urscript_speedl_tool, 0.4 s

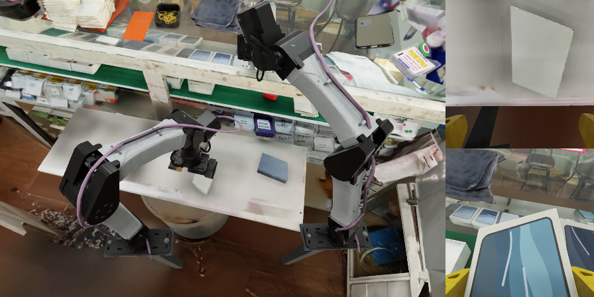R 97 457 595, 6 48 88, 100 -6 -3, 67. L -101 737 334, -3 100 -3, 97 2 -24, 86. Camera 849, -1 87 50, 100 1 0

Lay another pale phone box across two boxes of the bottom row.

speedl(in_tool([0.019, 0.038, 0.037, -0.11, -0.03, 0.07]), a=5) # right
rq_move(121) # right
speedl(in_tool([0.020, 0.018, 0.051, 0.01, -0.07, 0.05]), a=5) # left
rq_move(22) # left
